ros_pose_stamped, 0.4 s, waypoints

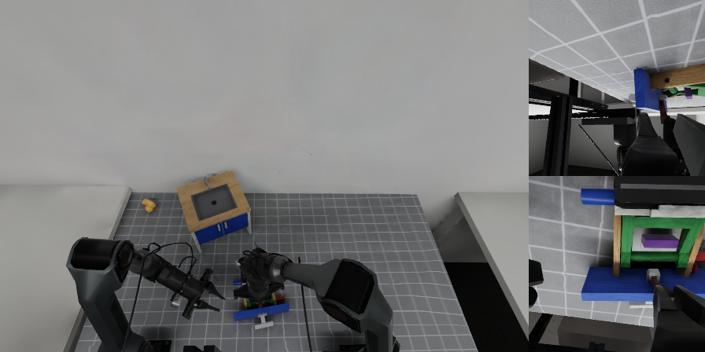R 157 -13 84, -13 -3 -99, 18 -98 1, 11. L 147 112 81, -26 -79 -55, 93 -36 9, 26. Camera -78 -27 965, 63 1 -78, 1 -100 0
right_pose: {position: {x: 0.1568, y: -0.0133, z: 0.0838}, orientation: {x: 0.994, y: 0.090, z: -0.069, w: 0.009}}
right_gripper: {position: 0.0108}
left_pose: {position: {x: 0.1467, y: 0.1120, z: 0.0812}, orientation: {x: 0.739, y: 0.479, z: -0.368, w: 0.298}}
left_gripper: {position: 0.0257}

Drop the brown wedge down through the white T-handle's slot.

right_pose: {position: {x: 0.1567, y: -0.0134, z: 0.0700}, orientation: {x: 0.993, y: 0.092, z: -0.067, w: 0.007}}
right_gripper: {position: 0.0000}
left_pose: {position: {x: 0.1467, y: 0.1119, z: 0.0813}, orientation: {x: 0.739, y: 0.479, z: -0.368, w: 0.298}}
left_gripper: {position: 0.0256}
